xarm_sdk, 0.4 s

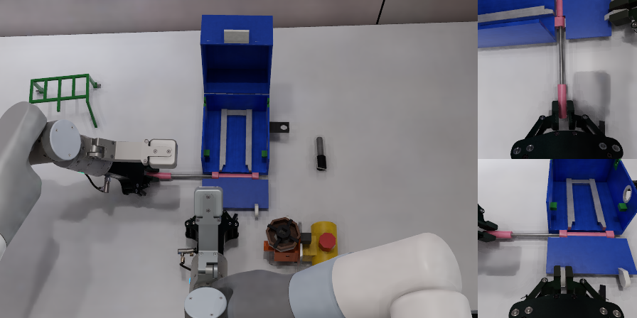R 528 -15 24, 88 -8 -47, -10 -100 -1, 6. L 604 90 25, 16 -50 -85, -97 9 -24, 10. Camera 114 -25 1039, 45 -4 -89, -9 -100 0
right.set_servo_cartesian([528.3, -15.0, 24.4, -179.2, -61.7, -6.3])
right.set_gripper_position(72)
left.set_servo_cartesian([604.0, 90.2, 24.6, -164.3, -28.0, -103.1])
left.set_gripper_position(125)

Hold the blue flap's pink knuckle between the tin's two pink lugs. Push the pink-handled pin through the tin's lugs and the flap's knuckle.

right.set_servo_cartesian([528.4, -15.2, 24.4, -179.2, -61.7, -6.3])
right.set_gripper_position(0)
left.set_servo_cartesian([602.6, 75.5, 25.3, -164.2, -28.3, -103.1])
left.set_gripper_position(0)
